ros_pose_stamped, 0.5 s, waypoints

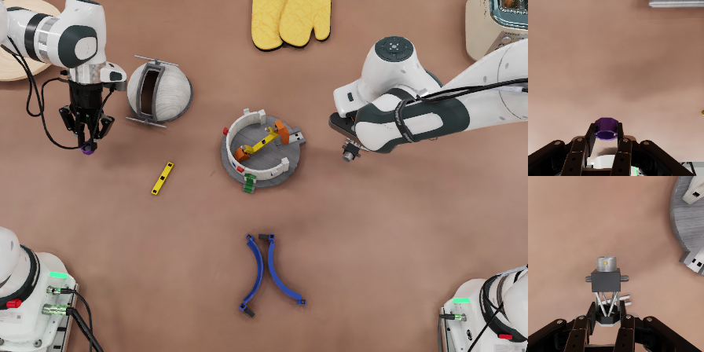R 396 -238 76, -1 0 -100, 51 86 -1, 33. L 341 456 73, -60 14 -78, -22 -98 -1, 31. Camera -143 -27 1090, 38 3 -92, 6 -100 0
right_pose: {position: {x: 0.3957, y: -0.2381, z: 0.0762}, orientation: {x: -0.263, y: -0.965, z: 0.002, w: 0.002}}
right_gripper: {position: 0.0325}
left_pose: {position: {x: 0.3408, y: 0.4562, z: 0.0726}, orientation: {x: -0.939, y: 0.102, z: 0.326, w: 0.039}}
left_gripper: {position: 0.0308}

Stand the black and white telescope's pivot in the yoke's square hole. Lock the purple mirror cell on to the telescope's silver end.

right_pose: {position: {x: 0.3941, y: -0.2409, z: 0.0796}, orientation: {x: -0.264, y: -0.965, z: 0.001, w: 0.002}}
right_gripper: {position: 0.0000}
left_pose: {position: {x: 0.3387, y: 0.4533, z: 0.0773}, orientation: {x: -0.942, y: 0.098, z: 0.321, w: 0.031}}
left_gripper: {position: 0.0004}
